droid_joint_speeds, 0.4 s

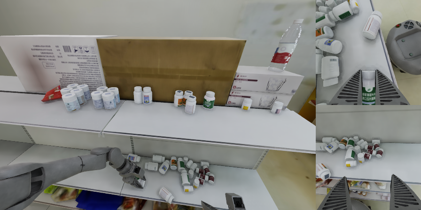R joints -100 0 6 -135 2 -44 5, 351 -258 130, 67 1 -74, -1 -100 -2, 119. L joints 9 43 78 -72 7 0 -43, 499 119 36, 10 -38 -92, -93 30 -22, 36. Base. Camera 59 24 855, 86 0 -50, 0 -100 0

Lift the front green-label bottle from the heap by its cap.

[0.00, 0.00, 0.00, 0.00, 0.00, 0.00, 0.00, 0.01, 0.00, 0.00, 0.00, 0.01, 0.00, 0.00, 0.00, 0.42, 0.000, 0.000, 0.000]
